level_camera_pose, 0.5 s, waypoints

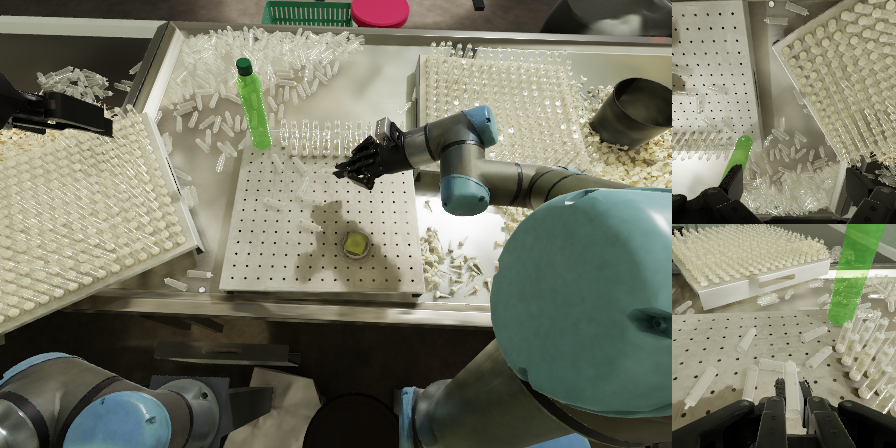R 16 615 431, -81 58 11, 13 -1 99, 14. L -347 336 304, 3 88 48, -100 2 4, 88. Camera 747, 1 90 43, 100 -1 0
R504654358419558511513499599014 L413584326503588548400502504088

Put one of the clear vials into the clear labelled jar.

R545643349435576509513500599000
